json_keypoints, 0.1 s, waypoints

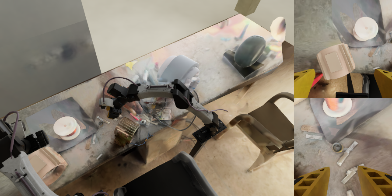R 378 89 101, 21 62 -75, 94 -33 -1, 43. L 273 450 313, 47 2 -88, 2 -100 -1, 94. Camera -194 189 1037, 48 -31 -82, -52 -85 2
{"right": {"points": [353.2, 13.6, 191.6, 348.6, 99.0, 101.6, 408.3, 78.3, 101.1]}, "left": {"points": [216.2, 447.2, 418.8, 274.3, 392.6, 312.5, 271.9, 506.6, 313.8]}}

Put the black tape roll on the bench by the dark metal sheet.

{"right": {"points": [339.4, -60.4, 242.9, 346.3, 24.4, 151.6, 406.1, -8.4, 151.2]}, "left": {"points": [216.2, 447.1, 418.9, 274.4, 392.6, 312.6, 272.0, 506.6, 314.0]}}
